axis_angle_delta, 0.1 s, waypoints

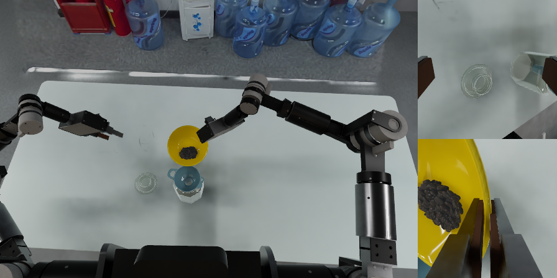R 487 -29 236, 9 44 -89, 57 -76 -32, 3. L 489 314 237, 6 -56 -83, -14 -83 55, 74. Camera 30 -46 1162, 44 0 -90, 2 -100 1

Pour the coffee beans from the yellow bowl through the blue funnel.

right position: -0.8 -0.3 0.5; rotation: -0.14 -0.98 0.17 4.5; gripper: 0.0
left position: 0.0 0.0 0.0; rotation: 0.83 0.52 0.21 0.3; gripper: 7.4
